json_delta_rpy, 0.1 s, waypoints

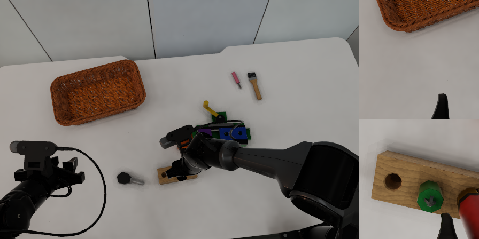R 236 -18 76, 3 4 -100, 29 -96 -4, 47. L 268 286 205, 60 -13 -79, -19 -98 1, 39. Camera 76 34 846, 38 -6 -92, -14 -99 0

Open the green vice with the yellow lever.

{"right": {"position": {"x": 4.3, "y": -2.8, "z": 47.7}, "rotation": {"roll": 0.3, "pitch": -0.3, "yaw": 0.1}, "grip": 0.48}, "left": {"position": {"x": 0.4, "y": 0.6, "z": -0.3}, "rotation": {"roll": 0.1, "pitch": 0.1, "yaw": 0.1}, "grip": 0.40}}
